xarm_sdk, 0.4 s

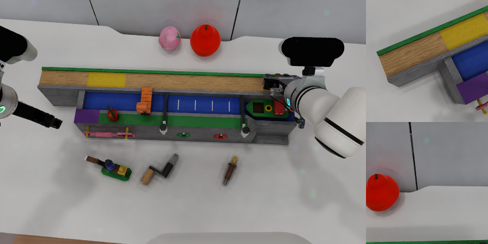R 491 -153 137, 65 4 -76, 6 -100 0, 35. L 346 336 171, 21 -8 -98, -35 -94 0, 40. Camera 112 40 771, 38 2 -93, 6 -100 0
right.set_servo_cartesian([491.4, -153.1, 137.0, 179.9, -40.7, 3.6])
right.set_gripper_position(485)
left.set_servo_cartesian([346.2, 336.4, 171.0, -179.9, -12.7, -20.5])
left.set_gripper_position(555)

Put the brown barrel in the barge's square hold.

right.set_servo_cartesian([491.3, -152.3, 136.9, 179.5, -40.7, 3.6])
right.set_gripper_position(147)
left.set_servo_cartesian([346.3, 336.5, 171.0, -179.9, -12.7, -20.5])
left.set_gripper_position(545)
